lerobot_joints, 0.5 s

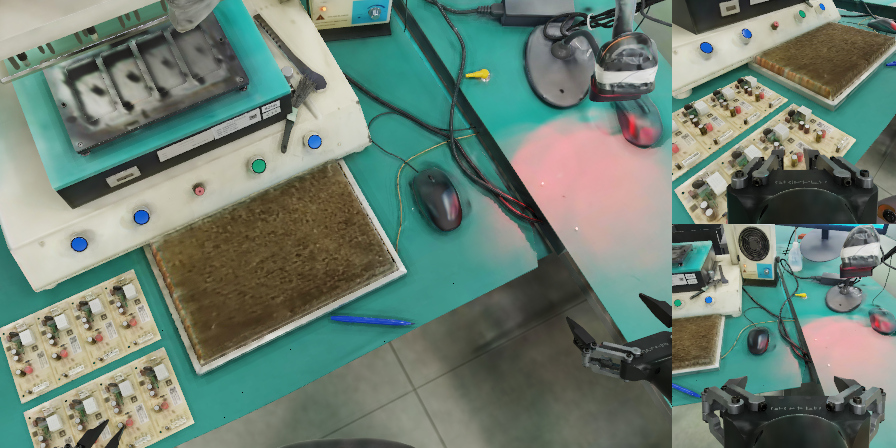R joints -122 72 71 134 21 -33 -39, 290 -334 197, 76 25 -60, 28 -96 -4, 102. L joints 97 -1 41 -113 -39 -45 -38, 169 333 42, 73 -30 -61, -38 -93 -1, 24. Camera 88 16 1037, 36 -1 -93, -3 -100 0
{"right_j1.pos": -121.7, "right_j2.pos": 72.2, "right_j3.pos": 70.9, "right_j4.pos": 134.4, "right_j5.pos": 20.9, "right_j6.pos": -33.1, "right_j7.pos": -38.6, "right_grip.pos": 100, "left_j1.pos": 96.6, "left_j2.pos": -1.0, "left_j3.pos": 40.8, "left_j4.pos": -112.9, "left_j5.pos": -39.3, "left_j6.pos": -44.6, "left_j7.pos": -37.8, "left_grip.pos": 24}

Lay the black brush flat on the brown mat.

{"right_j1.pos": -121.7, "right_j2.pos": 72.2, "right_j3.pos": 70.9, "right_j4.pos": 134.4, "right_j5.pos": 20.9, "right_j6.pos": -33.1, "right_j7.pos": -38.6, "right_grip.pos": 100, "left_j1.pos": 92.9, "left_j2.pos": 2.9, "left_j3.pos": 36.8, "left_j4.pos": -122.1, "left_j5.pos": -46.4, "left_j6.pos": -35.4, "left_j7.pos": -36.2, "left_grip.pos": 24}
